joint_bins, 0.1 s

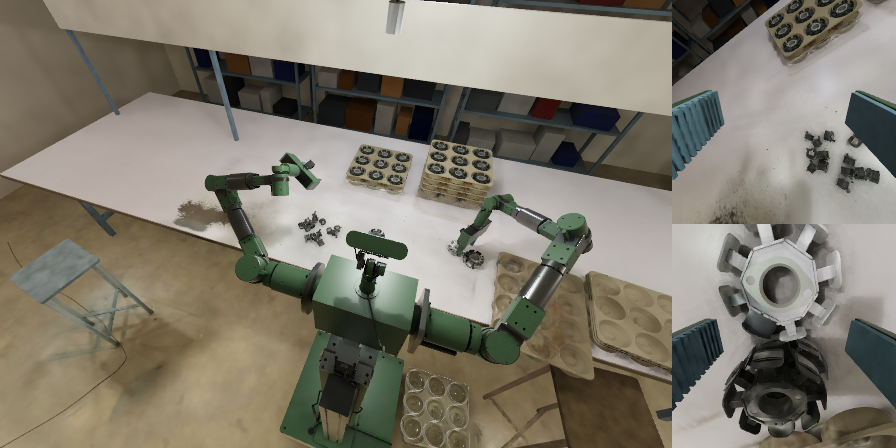R joints 24 67 -44 -70 124 69 -23, 550 -360 50, 0 -1 -100, 82 -57 1, 86. L joints -29 43 -23 -127 -82 102 -43, 458 361 359, 78 -3 -63, -35 -85 -40, 86. Camera -407 -39 1101, 63 21 -75, 33 -95 1

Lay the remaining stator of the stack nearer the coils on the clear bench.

128 128 128 127 128 127 128 255 128 128 128 128 128 128 128 255
